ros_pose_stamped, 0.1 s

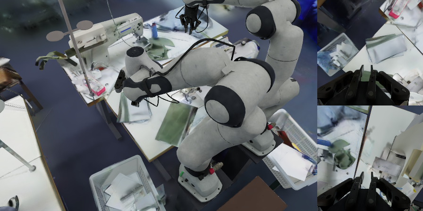R 624 -249 293, -2 3 -100, -95 -30 1, 27. L 396 263 208, 9 0 -100, 70 -71 6, 27. Camera -240 572 1121, 49 -34 -80, -57 -82 -1
right_pose: {position: {x: 0.6239, y: -0.2487, z: 0.2927}, orientation: {x: -0.807, y: 0.591, z: 0.016, w: 0.008}}
right_gripper: {position: 0.0273}
left_pose: {position: {x: 0.3958, y: 0.2632, z: 0.2078}, orientation: {x: 0.925, y: 0.377, z: 0.041, w: 0.016}}
left_gripper: {position: 0.0265}

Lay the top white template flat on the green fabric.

right_pose: {position: {x: 0.6387, y: -0.2492, z: 0.2687}, orientation: {x: -0.765, y: 0.641, z: 0.052, w: -0.023}}
left_pose: {position: {x: 0.4107, y: 0.2629, z: 0.1928}, orientation: {x: 0.905, y: 0.425, z: 0.020, w: 0.022}}
left_gripper: {position: 0.0272}
